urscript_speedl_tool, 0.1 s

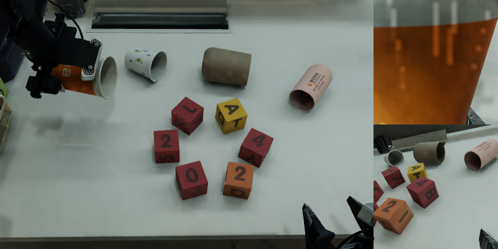R 244 592 237, -31 20 93, 93 25 26, 88. L -234 580 513, 13 96 25, -17 27 -95, 67. Camera 703, 1 83 56, 100 -2 0

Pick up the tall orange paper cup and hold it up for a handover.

speedl(in_tool([0.000, 0.000, 0.000, 0.00, 0.00, 0.00]), a=5) # right
rq_move(0) # right
speedl(in_tool([0.004, -0.001, 0.004, 0.00, 0.00, 0.00]), a=5) # left
rq_move(82) # left
